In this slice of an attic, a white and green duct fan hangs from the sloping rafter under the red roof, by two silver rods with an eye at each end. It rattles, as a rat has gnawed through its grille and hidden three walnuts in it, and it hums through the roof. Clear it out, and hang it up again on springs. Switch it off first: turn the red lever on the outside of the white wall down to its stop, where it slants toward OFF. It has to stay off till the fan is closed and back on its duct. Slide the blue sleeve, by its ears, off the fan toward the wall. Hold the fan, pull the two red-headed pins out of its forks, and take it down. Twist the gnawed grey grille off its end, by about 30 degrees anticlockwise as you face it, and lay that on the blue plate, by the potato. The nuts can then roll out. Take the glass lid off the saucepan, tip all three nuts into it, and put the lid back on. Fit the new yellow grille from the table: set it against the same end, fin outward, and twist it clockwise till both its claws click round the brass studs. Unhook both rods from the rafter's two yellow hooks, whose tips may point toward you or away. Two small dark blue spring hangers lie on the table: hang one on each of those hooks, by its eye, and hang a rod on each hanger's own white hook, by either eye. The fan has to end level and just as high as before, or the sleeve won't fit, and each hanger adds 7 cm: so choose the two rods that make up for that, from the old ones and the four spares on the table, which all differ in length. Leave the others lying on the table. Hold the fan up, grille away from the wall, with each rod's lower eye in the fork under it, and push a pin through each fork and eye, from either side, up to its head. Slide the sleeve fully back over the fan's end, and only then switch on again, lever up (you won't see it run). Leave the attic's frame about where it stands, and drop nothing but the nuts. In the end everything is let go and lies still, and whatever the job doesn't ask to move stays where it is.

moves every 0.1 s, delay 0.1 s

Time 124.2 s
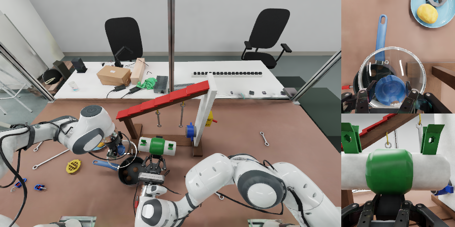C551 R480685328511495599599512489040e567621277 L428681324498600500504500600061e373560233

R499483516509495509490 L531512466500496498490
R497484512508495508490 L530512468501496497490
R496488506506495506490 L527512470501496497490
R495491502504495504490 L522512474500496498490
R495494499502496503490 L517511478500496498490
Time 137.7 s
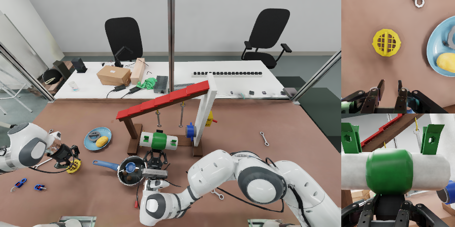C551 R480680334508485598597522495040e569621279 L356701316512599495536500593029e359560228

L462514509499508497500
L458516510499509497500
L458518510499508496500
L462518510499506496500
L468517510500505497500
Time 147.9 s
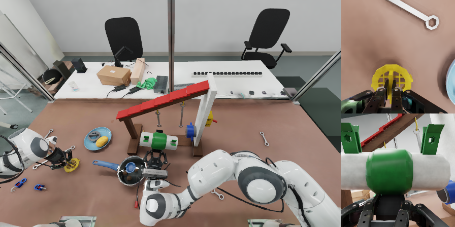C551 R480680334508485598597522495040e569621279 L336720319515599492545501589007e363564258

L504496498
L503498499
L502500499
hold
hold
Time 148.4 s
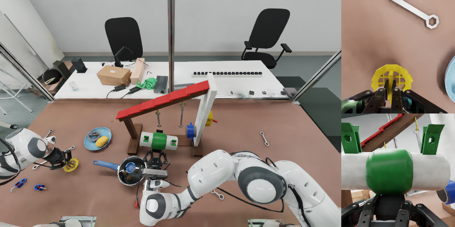C551 R480680334508485598597522495040e569621279 L336718318516598492545500590007e362563255

hold
L508489502499499498493
L515479503498498495493
L531467507497496489493
L543459512497495483493
L552454516497494480493
L558453520497492477493
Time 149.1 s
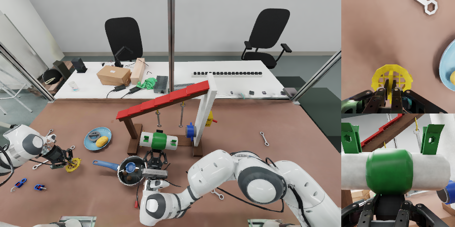C551 R480680334508485598597522495040e569621279 L345711317526596487542500591007e361562249

L562454522496491476493
L564455523496491476493
L564456524495491476493
L565456525495491476493
L566457525495491476493
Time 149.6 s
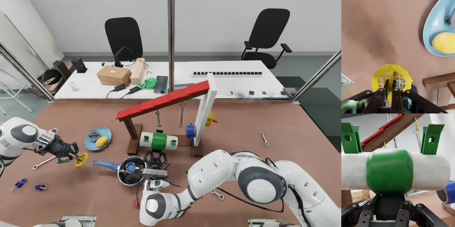C551 R480680334508485598597522495040e569621279 L364695319552584484533497594007e360561243

L566458525495491476493
L561463525496492478493
L555469524497492480493
L550473523497492483493
L548477523497493483493
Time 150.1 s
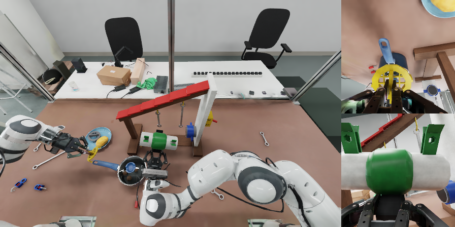C551 R480680334508485598597522495040e569621279 L389679322576563484523497597007e361561243

L549478524496493483493
L549480524496493483493
L549483524496493484493
L549486524496493484493
L549489524495493484493
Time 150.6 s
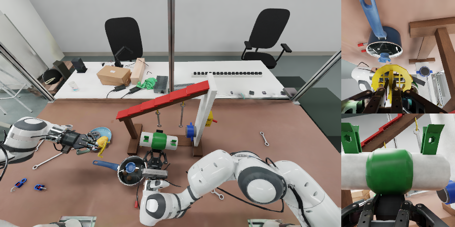C551 R480680334508485598597522495040e569621279 L406668325588545487516498599007e362561244

L549490523495493484493
L549491523495492484493
L549491523495492484493
L549491523495492483493
L549490522495492483493
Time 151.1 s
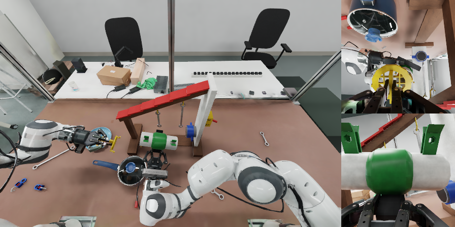C551 R480680334508485598597522495040e569621279 L423660328596526490510502600007e365561248

L542494522496493486493
L539498521496493488493
L535500520497494490493
L531502519497494491493
L523505517498494494493
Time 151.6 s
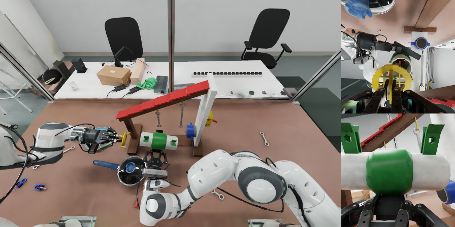C551 R480680334508485598597522495040e569621279 L437655330599510493506506600007e368562251

L520509517499495496493
L517511516499495497493
L517512516500495498493
L517513516500495498493
L517514516500495499493
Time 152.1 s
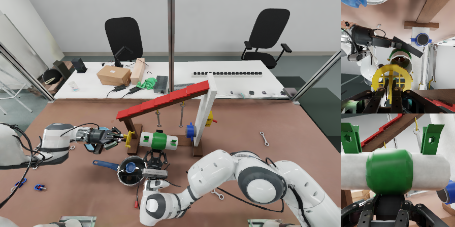C551 R480680334508485598597522495040e569621279 L443654330600506494506508600007e370562253

L516515516500495499493
L516516516501495500493
L514517516501495500493
L512517517501495500493
L509516517501495501493
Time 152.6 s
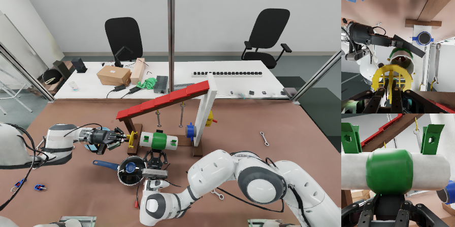C551 R480680334508485598597522495040e569621279 L446654330600505493506508599007e371563253

L507516518501495501493
L507515518502495501493
L507515518502495501493
L507515518502495501493
L507515518502495501493
L507515518502495501493
L507515518502495501493
L506513515501496500493
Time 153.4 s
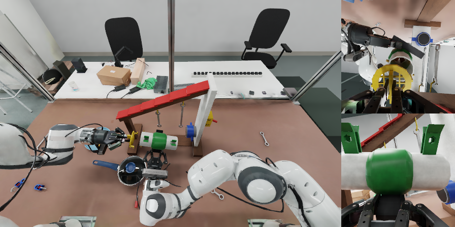C551 R480680334508485598597522495040e569621279 L447655331600505495505508600007e371563254

L504510512
L502505509
L501501507
L500498506
L500497504
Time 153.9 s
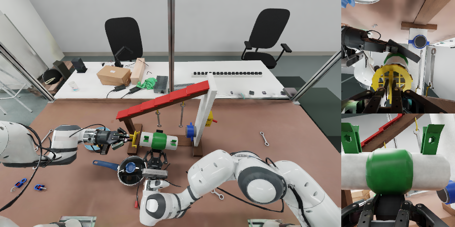C551 R480680334508485598597522495040e569621279 L449658333600506497502508600007e373564257

L500497504
L500498504
L500498504
L500498504
L500498504
L500498504
L500498503
L500499502
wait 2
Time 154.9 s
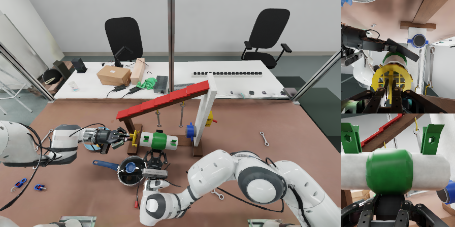C551 R480680334508485598597522495040e569621279 L449658334600505498502508600007e373564257

hold
L503501501
L506502501
L506502501
L508502501500501499493
L508503501
L507502501
L507502500
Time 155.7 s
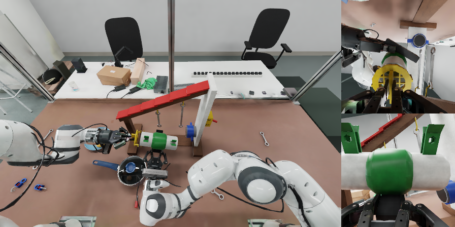C551 R480680334508485598597522495040e569621279 L451659334600505498502508600007e374564258

L508501499
L506500499
L504500499
hold
hold
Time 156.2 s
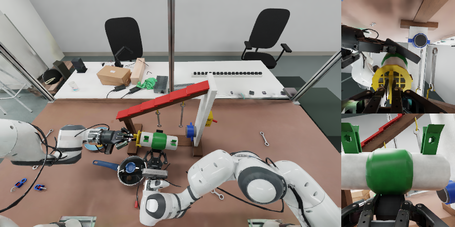C551 R480680334508485598597522495040e569621279 L453659334600504497503508600007e375565259

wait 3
L502500500
L503501500
L506501500
L507502500
L508503500
L508503500
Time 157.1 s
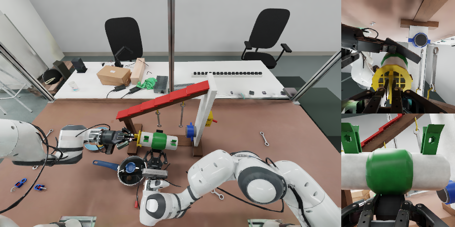C551 R480680334508485598597522495040e569621279 L454659334600504497502508600007e375565259

L506503500
L505502500
L504502499
R499499499 L504502499
R499499499 L504502499
R499499499 L504502499
R499499499 L504502499
R499499499 L504502499
R499499499 L504502499
R498498499 L504501499
